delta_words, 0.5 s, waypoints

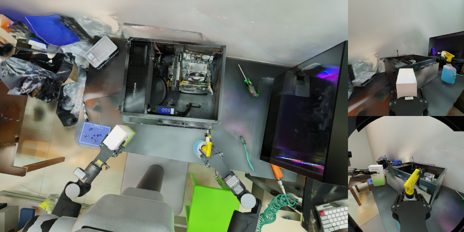R 131 844 -85, -63 8 78, 78 0 63, 33. L -248 870 -47, 60 6 80, 80 -1 -60, 55. Camera 1028, 0 100 6, 100 0 0

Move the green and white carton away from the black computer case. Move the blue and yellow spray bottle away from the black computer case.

R right 92 down 3 near 13 tipnear 1 cw 9 close 7 L left 92 down 2 away 44 ccw 7 tipleft 1 close 7
